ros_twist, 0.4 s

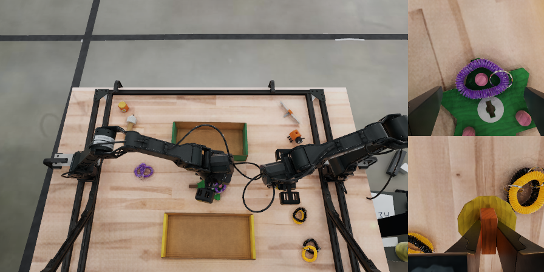R -47 -258 81, 1 1 -100, 100 -1 1, 12. L -41 -28 46, -10 -34 -94, -96 28 0, 74. Camera -301 6 1047, 41 1 -91, 0 -100 -1

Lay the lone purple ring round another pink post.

right_twist: {linear: {x: 0.000, y: 0.000, z: 0.000}, angular: {x: 0.00, y: 0.00, z: 0.00}}
right_gripper: {position: 0.000}
left_twist: {linear: {x: 0.004, y: 0.009, z: 0.031}, angular: {x: 0.00, y: 0.00, z: 0.01}}
left_gripper: {position: 0.080}
